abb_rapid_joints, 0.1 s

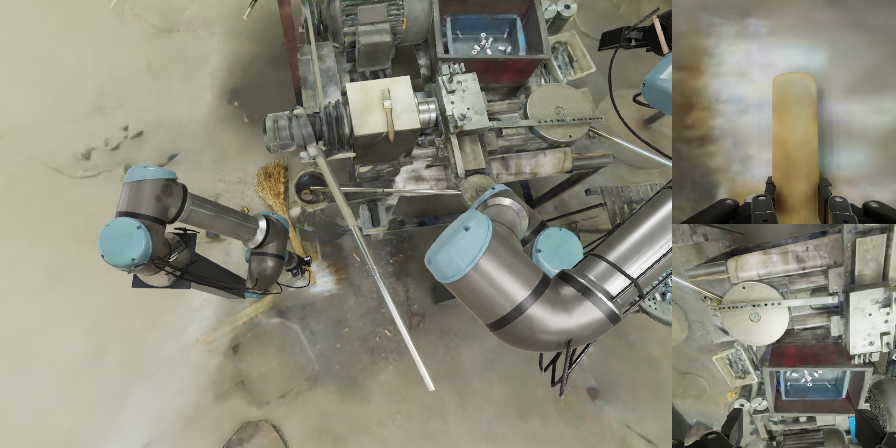R joints 44 -128 109 -95 -70 -41, 373 -554 1235, 51 -2 -86, 1 100 -2, 88. L joints -5 53 53 -214 -88 -117, 119 169 27, 1 -29 -96, -38 88 -28, 33. Camera -184 -7 1885, 27 2 -96, 3 -100 -1
T_ROB_R: MoveAbsJ [44.3,-127.6,109.4,-94.9,-69.6,-41.0], vmax, fine, tool0;
T_ROB_R: g_MoveTo 87.6;
T_ROB_L: MoveAbsJ [-4.8,53.3,53.4,-213.8,-87.9,-116.6], vmax, fine, tool0;
T_ROB_L: g_MoveTo 33.4;

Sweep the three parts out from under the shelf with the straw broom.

T_ROB_L: MoveAbsJ [-4.8,53.2,53.5,-213.7,-87.9,-116.7], vmax, fine, tool0;
T_ROB_L: g_MoveTo 6.2;
